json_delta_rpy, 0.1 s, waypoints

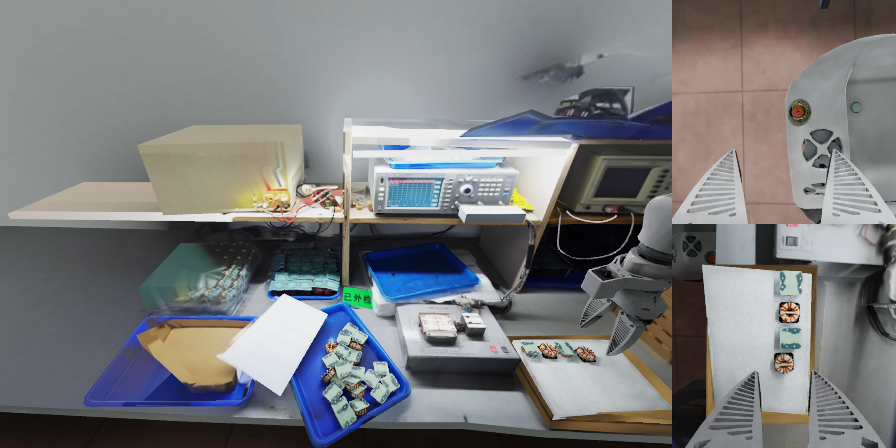R 474 -598 127, 2 -5 -100, 100 1 2, 66. L 88 273 -229, 10 5 -99, -7 -100 -6, 119. Base. Camera 46 25 676, 87 0 -49, 0 -100 0

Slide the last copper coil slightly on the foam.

{"right": {"position": {"x": 0.0, "y": 0.0, "z": -10.0}, "rotation": {"roll": 1.0, "pitch": 0.6, "yaw": -0.3}, "grip": 0.40}, "left": {"position": {"x": -0.3, "y": -0.2, "z": -0.4}, "rotation": {"roll": 0.0, "pitch": -0.1, "yaw": 0.1}}, "base": {"forward": -0.8, "left": -0.9, "turn_left": 0.0}}
